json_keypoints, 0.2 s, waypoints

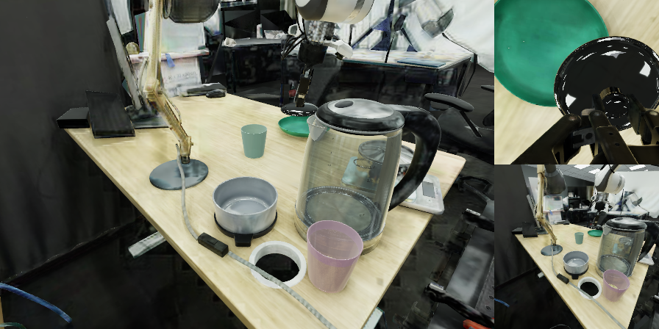R 684 -119 128, 13 6 -99, -55 83 -2, 29. Camera 204 530 349, 65 -58 -49, -67 -74 -2
{"arm": {"points": [667.8, -127.1, 247.1, 697.2, -140.0, 128.9, 670.0, -98.9, 127.9]}}

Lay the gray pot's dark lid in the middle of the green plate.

{"arm": {"points": [681.8, -153.7, 236.9, 703.5, -156.2, 118.5, 695.0, -137.7, 118.3]}}
